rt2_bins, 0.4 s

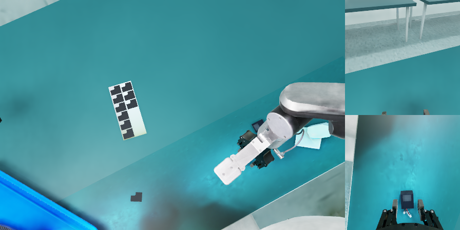R 249 -195 42, -5 19 -98, 97 23 0, 37. L 569 326 156, 79 -24 -57, -27 -96 2, 69. Camera 178 42 976, 25 -12 -96, -43 -90 0

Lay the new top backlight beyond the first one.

0 128 127 123 128 128 137 115 128 128 128 128 128 128 0
